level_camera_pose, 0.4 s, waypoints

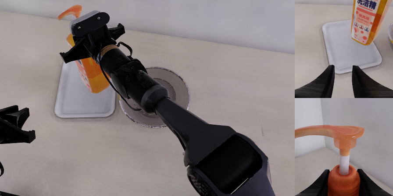R -167 450 461, -59 16 79, 80 3 60, 34. L -295 507 253, 22 57 79, 97 -3 -25, 24. Camera 730, 0 87 50, 100 0 0
R458613365441516579580503560034 L426627313522557579597497475024

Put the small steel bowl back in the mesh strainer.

R451620367438513577578500562000 L424629311520552583597498477025
